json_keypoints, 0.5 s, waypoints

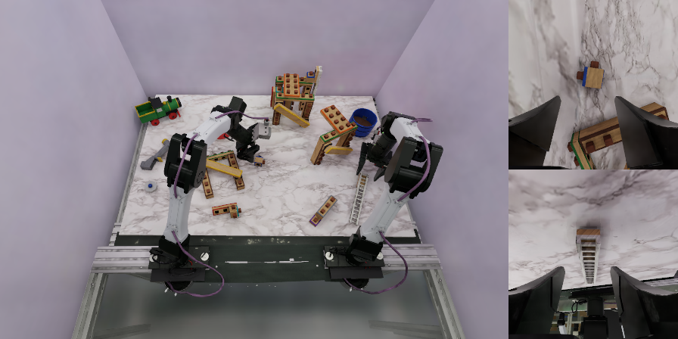R 309 -408 61, -11 5 -99, -37 -93 0, 66. L 401 47 73, -7 -67 -74, -100 6 5, 75. Camera -161 69 939, 48 -3 -87, -1 -100 2
{"right": {"points": [322.8, -414.4, 180.0, 325.0, -368.5, 61.2, 293.0, -448.2, 60.8]}, "left": {"points": [410.1, 127.1, 161.7, 353.9, 49.7, 75.1, 448.4, 43.9, 70.8]}}

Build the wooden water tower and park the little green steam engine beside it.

{"right": {"points": [317.6, -415.3, 179.3, 316.0, -366.5, 61.6, 283.8, -446.1, 60.4]}, "left": {"points": [414.7, 107.3, 150.4, 350.7, 34.6, 65.0, 444.1, 15.4, 64.6]}}
